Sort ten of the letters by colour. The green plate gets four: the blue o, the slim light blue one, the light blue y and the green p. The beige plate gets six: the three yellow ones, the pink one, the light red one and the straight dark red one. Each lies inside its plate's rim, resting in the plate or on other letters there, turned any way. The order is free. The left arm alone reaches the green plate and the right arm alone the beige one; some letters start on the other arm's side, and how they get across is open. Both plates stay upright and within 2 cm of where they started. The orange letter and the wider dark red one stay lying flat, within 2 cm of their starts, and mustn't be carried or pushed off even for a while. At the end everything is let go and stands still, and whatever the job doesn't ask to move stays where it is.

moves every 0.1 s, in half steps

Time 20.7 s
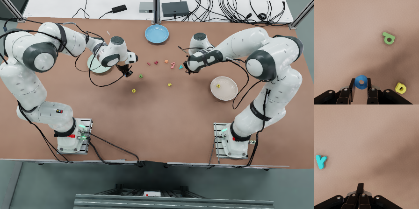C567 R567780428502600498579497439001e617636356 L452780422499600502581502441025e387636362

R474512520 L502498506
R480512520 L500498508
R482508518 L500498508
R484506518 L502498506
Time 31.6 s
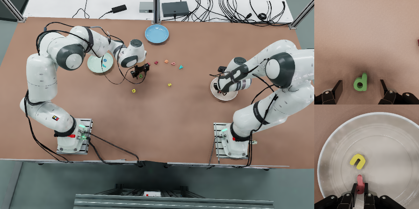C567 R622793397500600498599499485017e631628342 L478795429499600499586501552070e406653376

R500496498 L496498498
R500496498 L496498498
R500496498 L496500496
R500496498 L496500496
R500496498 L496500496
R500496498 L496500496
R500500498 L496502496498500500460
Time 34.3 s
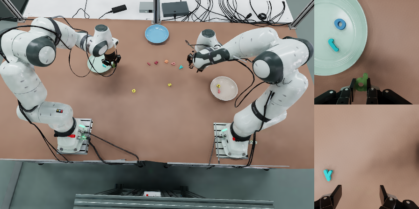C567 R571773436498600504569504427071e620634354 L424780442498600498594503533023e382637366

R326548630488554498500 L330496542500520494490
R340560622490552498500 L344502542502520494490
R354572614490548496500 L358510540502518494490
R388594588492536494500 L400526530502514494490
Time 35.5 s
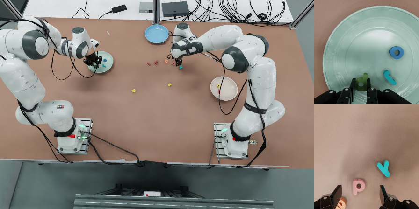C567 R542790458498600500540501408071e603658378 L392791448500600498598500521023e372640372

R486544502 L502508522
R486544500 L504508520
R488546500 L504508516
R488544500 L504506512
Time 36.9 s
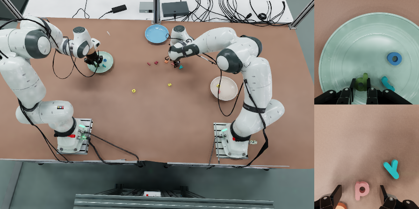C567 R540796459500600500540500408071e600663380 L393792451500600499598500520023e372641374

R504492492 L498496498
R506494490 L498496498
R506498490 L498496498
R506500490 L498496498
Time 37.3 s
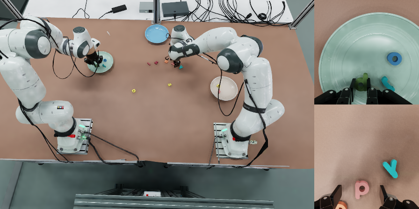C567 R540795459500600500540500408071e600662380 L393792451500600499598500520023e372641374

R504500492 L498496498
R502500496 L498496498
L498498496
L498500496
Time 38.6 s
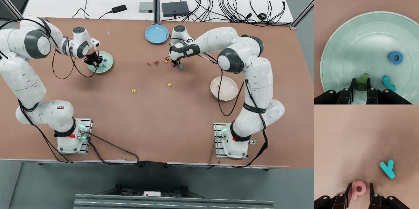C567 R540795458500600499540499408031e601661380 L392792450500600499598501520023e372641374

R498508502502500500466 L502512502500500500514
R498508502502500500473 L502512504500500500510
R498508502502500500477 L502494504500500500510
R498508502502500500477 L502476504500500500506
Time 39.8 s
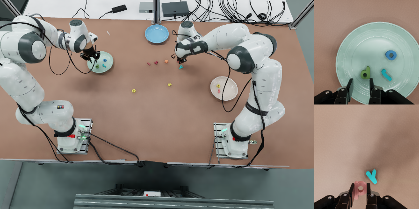C567 R553783454501600500544500410024e608649372 L391779451497600500598503519033e373635365

R670466398498482502490 L514504498498498492500
R670480394500482504490 L514502500498498494500
R666486396500480506490 L512502500
R662486400500482506490 L508502502
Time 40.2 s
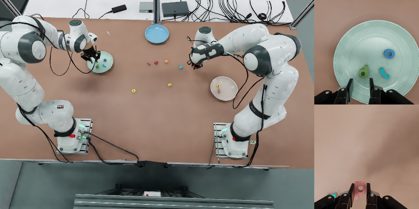C567 R579782440502600499553498415024e619638361 L392779450499600499598501520033e373635365

R660482404502482506490 L506502502
R658480408502482506490 L502502502
R658478412504482506490 L500502502
R658478414504482506490 L500502504
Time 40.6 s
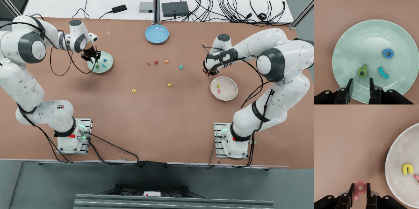C567 R604782426502600498561497421024e627631350 L393779450500600499598501520033e373635365

R658480416506484506490 L500502504
R656480418506484506490 L500502502
R644490426506484506490 L500502502
R630498434506486506490 L500502502
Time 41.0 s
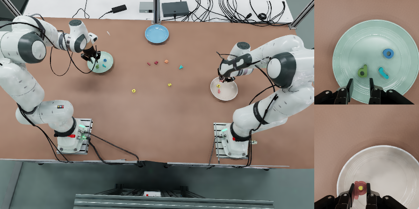C567 R626783415502600497567496426024e633628341 L393779450500600499598501520033e373635365

R594514454506488506490 L500502502
R566528472506492506490 L502502504
R534536492506494504490 L500502504
R514544506506498504490 L500500504
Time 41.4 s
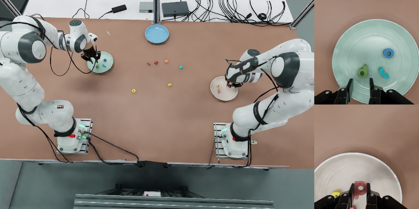C567 R639786406500600499571499429024e636628339 L393780450500600498598501520033e373635365

R506544516 L500500504
R506544518 L500500504
R504532520
R502520522
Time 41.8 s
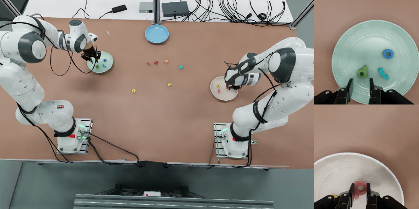C567 R639792405500600499571499429024e636629344 L393780450500600499598501520033e373635365

R502510526
R500504528
R500502530
R500502526
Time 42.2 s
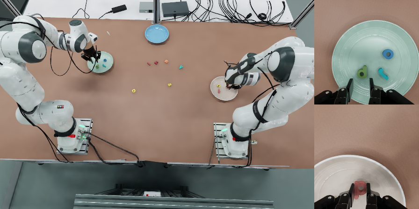C567 R640792407499600500571501429024e635629345 L393780450500600498598501520033e373636365

R498504518
R498506510
R498506502
hold
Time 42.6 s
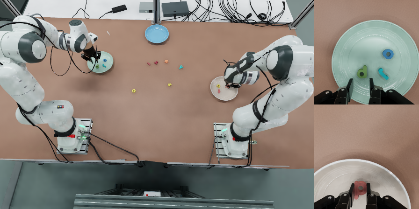C567 R639793409499600500571501429024e635630347 L393780450500600498598501520033e373636365

hold
R502496498
R502494498
R502494498
R502494498
R502494498
R502494498
R500494498
R500494498
R498494498
R498494498
R498494498
R498496498
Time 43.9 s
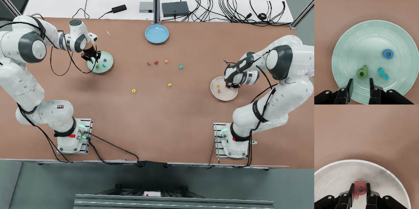C567 R639793409499600500571501429024e635630348 L393780450500600498598501520033e373636365

R500496498
R500498496
R500500494
R500500494
R500500494
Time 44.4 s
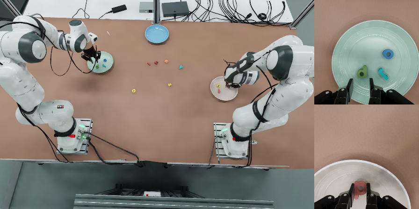C567 R639792409499600501571501429024e635630347 L393780450500600498598501520033e373636365

R500500496
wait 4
R500506498
R500510498
R500514500
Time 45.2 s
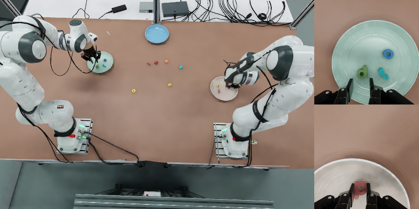C567 R639793408499600500571501429024e635630347 L393780450500600498598501520033e373636365

R500516500
R500514502500500498514
R500514504500500498510
R500494504500500498510
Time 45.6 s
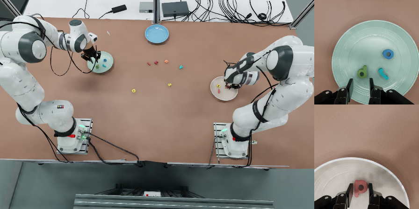C567 R639793408499600500571501430033e635630347 L393780450500600498598501520033e373636365

R502472506
R488446512
R472420520500498500500
R430418542502494500500
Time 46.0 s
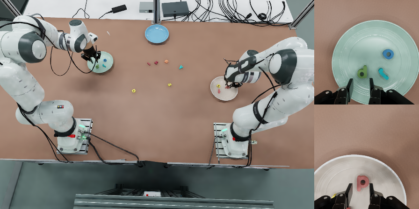C567 R637787408499600499572500431034e635628341 L393780450500600498598501520033e373636365

R396426562502490498500
R356454582502484498537
R332482596500482496537
R320504606498480496535
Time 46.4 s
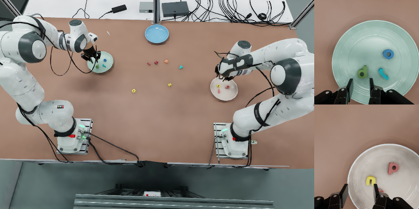C567 R617776417498600502578503438056e632627335 L393780450500600498598501520033e373636365

R314520614496480496521
R314534620494478496507
R312542624494478496500
R310548626494480496500
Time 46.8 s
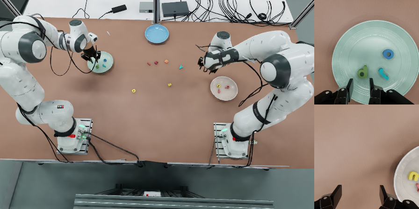C567 R590773430499600502586502448071e625630346 L393780450500600498598501520033e373636365

R308552626494480496500
R320562618494482498500
R332572610494484498500
R370592590496488498500
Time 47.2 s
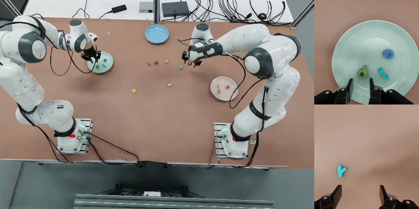C567 R565776444498600501591502458071e616639361 L393780450500600498598501520033e373636365

R404608572496492496500
R442616548
R468616534
R482602526
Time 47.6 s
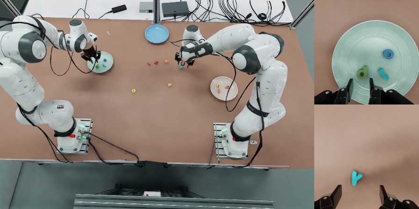C567 R557785448500600499593500462071e610647370 L393780450500600498598501520033e373636365

R488586524
R488566522
R488552520
R486544520
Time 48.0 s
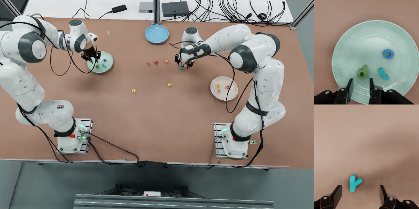C567 R557791449500600499593499462071e609650374 L393780450500600498598501520033e373636365

R486540520
R488540514
R492538508
R496530502
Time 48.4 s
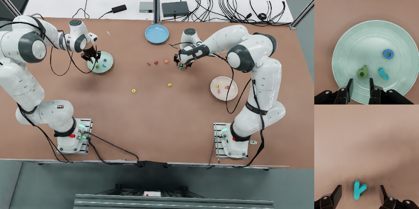C567 R556795451500600500592500461071e608653376 L393780450500600498598501520033e373636365

R498516498
hold
R500492496
R502490494
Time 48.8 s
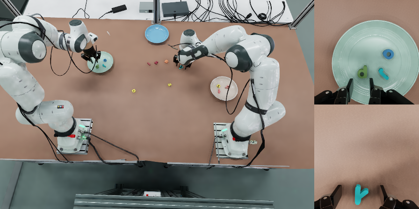C567 R555797452500600500592500461071e607655377 L393780450500600498598501520033e373636365

R502492494
R504492494
R504492494
R504492494
R504492494
R504492494
R506494494
R506496492
R506498490
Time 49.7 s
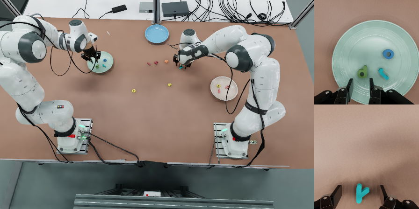C567 R555796452500600500592500461071e607654377 L393780450500600498598501520033e373636365

R506500492
R504500494
hold
hold
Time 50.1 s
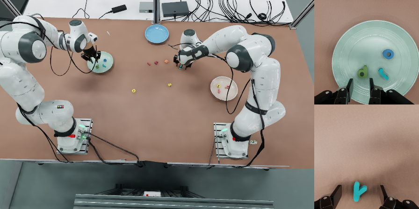C567 R556796451500600500592499461071e607654377 L393780450500600498598501520033e373636365

hold
hold
R500500502500502502460
R500500502500502502460
R500500502500500502460
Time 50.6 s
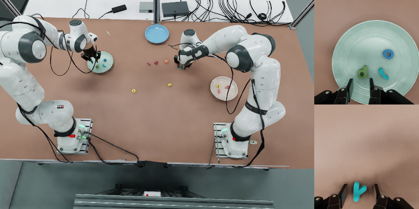C567 R556796451500600500592499460051e607654376 L393780450500600498598501520033e373636365

R500500502500500502460
R500504500500500500466
R500504498500500500474
R498504498500500500479
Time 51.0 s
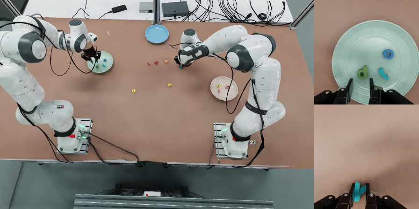C567 R556795451500600500592500460022e608653376 L393780450500600499598501520033e373636365

R498504498500500500479
R498494498500500500479
R498482498
R486452496500498500490
R474420494500494500490
R438408486500488500490
R406406482500482500490
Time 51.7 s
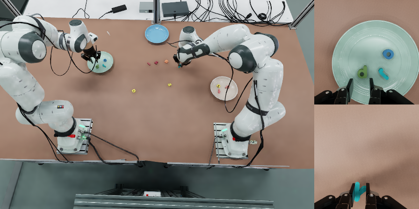C567 R551787450500600500593500463022e608650373 L393780450500600499598501520033e373636365

R368430476500474500490
R340458474500468500490
R338494480500466500490
R344522488500468498490
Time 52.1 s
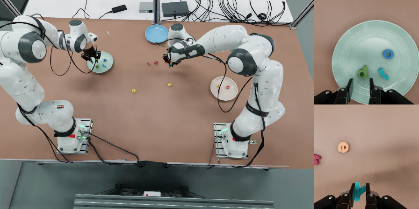C567 R531778442499600499597501475022e603650370 L393780450500600499598501520033e373636365

R380552504500474498490
R410572516500480498490
R444580524502486498490
R466580528502490498490
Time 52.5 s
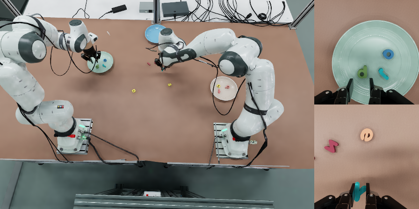C567 R520785440500600498599500483022e597657373 L393780450500600499598501520033e373636365

R476564528502494500490
R478550528504494500490
R480538530506494500490
R480532528506494502490
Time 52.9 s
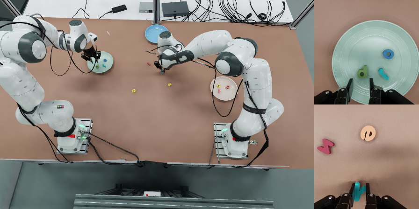C567 R519792440500600497599499484022e595661375 L393780450500600498598501520033e373636365

R480526528506496502490
R480524526506496502490
R482522526506496500514
R482520526506496500511
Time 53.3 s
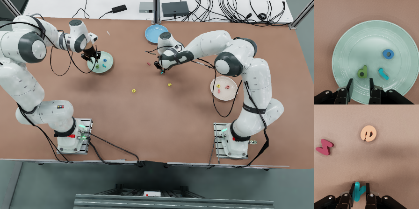C567 R519793440500600497599500484026e595661376 L393780450500600498598501520033e373636365

R482504526506496500511
R480488526506496500500
R474468528506488500500
R470454528506480500500
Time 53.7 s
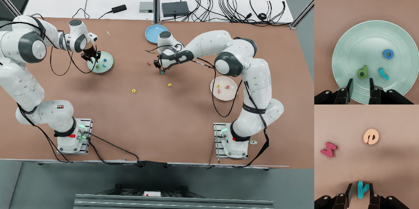C567 R518791442499600498599501485033e595661376 L393780450500600498598501520033e373636365

R458450534504460498500
R446454538504444498500
R428468548504426498537
R414488556506414500537
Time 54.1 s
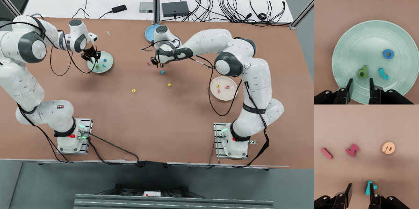C567 R512782445499600500599501513042e594663376 L393780450500600498598501520033e373636365

R402512564504408500536
R396528570504404500522
R400542570502410500508
R406548568502418502500
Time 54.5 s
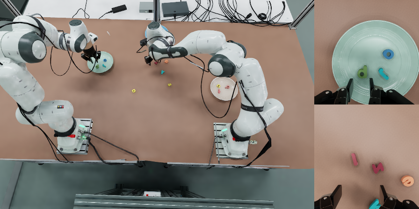C567 R501782452499600501583501556071e589673380 L393780450500600498598501520033e373636365

R424558556502438502500
R438566544504454502500
R458568532504472500500
R470566520504484498500
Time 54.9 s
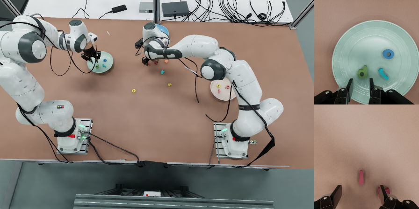C567 R494789457497600501568502573071e584687382 L393780450500600498598501520033e373636365

R480554514502492498500
R484542512502494498500
R488528512502494498500
R488520510504494498500
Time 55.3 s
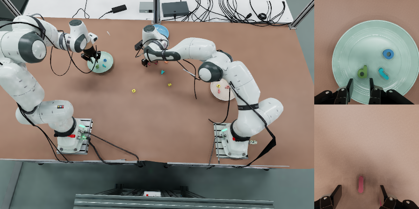C567 R493794457497600500568502574071e583692383 L393780450500600498598501520033e373635365

R488514508504494498500
R488514506504494498500
R488514506504494498500
R490514506504496498500
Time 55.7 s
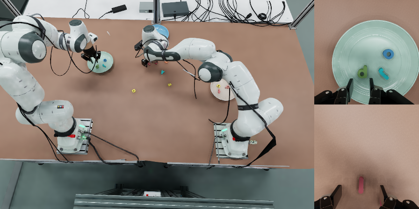C567 R493794457497600501567502574071e583693383 L393780450500600498598501520033e373635365

R490512508
R492506510
R496498514
R498492512
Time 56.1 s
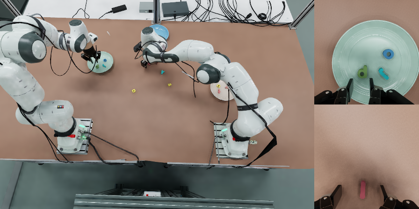C567 R491796457498600502566500575071e581696382 L393780450500600498598501520033e373635365

R500492508
R502494504
R502498498
R502500496
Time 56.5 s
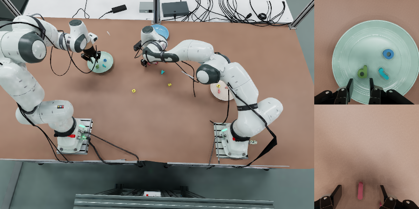C567 R491796459498600502566500575071e581696382 L393780450500600498598501520033e373635365

R502500496
R502500496
R502500496
R502500496
R502500496
R502500496
R502500496
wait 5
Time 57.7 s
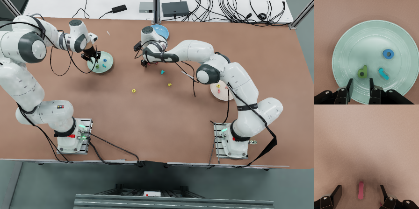C567 R492796458498600502566500575071e581696382 L393780450500600498598501520033e373635365

R500496500500500500460
R500494500500500500460
R500494500500500500460
R500494500500500500460
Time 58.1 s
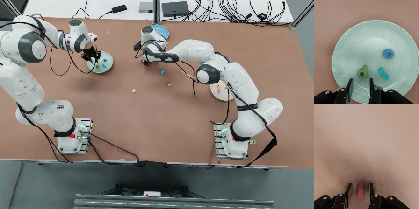C567 R491795458498600502566500575031e581696382 L393780450500600498598501520033e373635365

R500498498498500500466
R502500496498500500473
R502500496498500500490
R502500496498500500493
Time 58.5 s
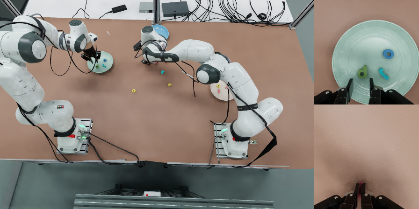C567 R491795458498600502566500575008e581696382 L393780450500600498598501520033e373635365

R502500498498500500493
R502500498498500500493
R502490498
R500480498
R514450492498502500493
R526424488498506502493
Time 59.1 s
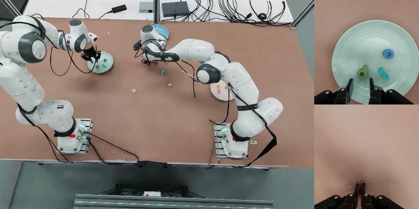C567 R492792458498600502566499575008e582692382 L393780450500600498598501520033e373635365

R566416470498514502493
R602416456498522502493
R644438436498530502493
R674458418498534502493
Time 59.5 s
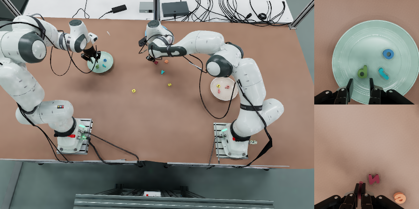C567 R505782455499600502573499568008e591674381 L393780450500600498598501520033e373635365

R690478404500536502493
R694488398500538502493
R688490398502538504493
R682488402502538504493
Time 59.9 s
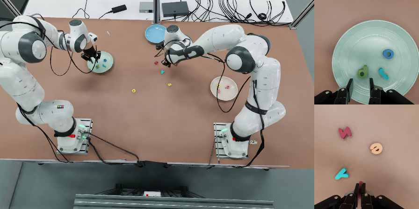C567 R534782443501600500584499554008e606652373 L393780450500600498598501520033e373635365

R676486410504538504493
R672482418506538506493
R666480424508538506493
R664478426508538506493
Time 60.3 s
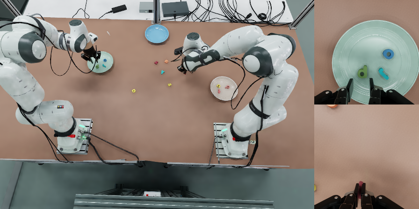C567 R562782430501600499593499537008e617639361 L393780450500600498598501520033e373635365

R662478430508538506493
R660476432510538504493
R658476438510536504493
R656474440510534504493
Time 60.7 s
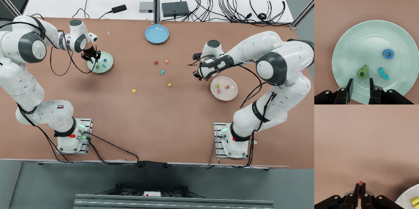C567 R589783417502600498599499517008e625631347 L393780450500600498598501520033e373635365

R656474444510532504493
R658474448512532504493
R660476452512532504493
R660476454514532502493
